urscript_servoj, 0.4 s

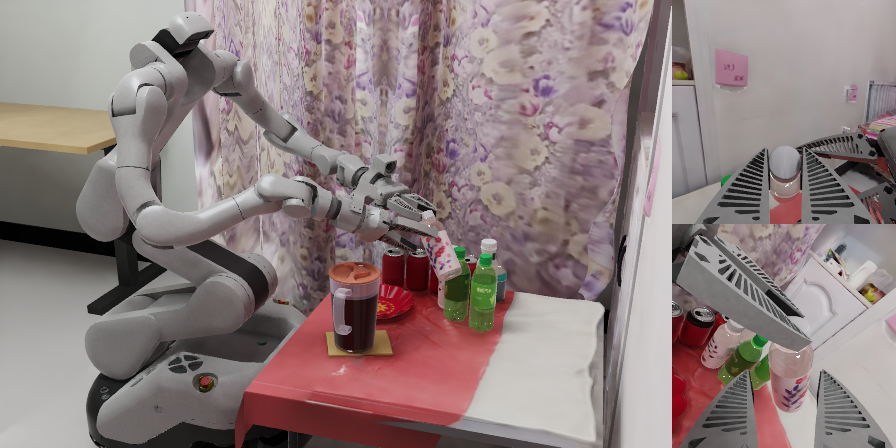R joints -40 -28 -33 -118 -20 -37 25, 636 18 261, 77 49 -41, 63 -47 62, 90. L joints 44 52 32 -112 -46 1 1, 629 62 317, 81 -57 -10, -57 -82 0, 42. Camera 1035 -1660 930, -33 88 -34, 94 35 0
servoj([-0.6925, -0.4888, -0.5712, -2.0593, -0.3515, -0.6545, 0.4299]) # right
rq_move(64) # right
servoj([0.7757, 0.9004, 0.5598, -1.9563, -0.7962, 0.0253, 0.0251]) # left
rq_move(165) # left

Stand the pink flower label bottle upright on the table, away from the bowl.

servoj([-0.5855, -0.3985, -0.6213, -1.8557, -0.3537, -0.5776, 0.3934]) # right
rq_move(157) # right
rq_move(196) # left
